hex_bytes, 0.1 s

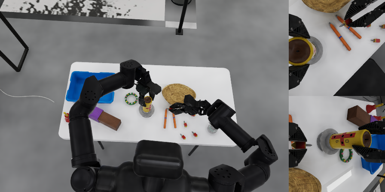R 192 1171 481, -68 71 21, 28 -1 96, 16. L 37 1122 508, 17 97 -19, -73 -1 -69, 56. Camera 1298, 1 90 44, 100 -1 0

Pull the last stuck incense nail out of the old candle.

7AD7F97D67DA7F8835FE7800800800800800800996
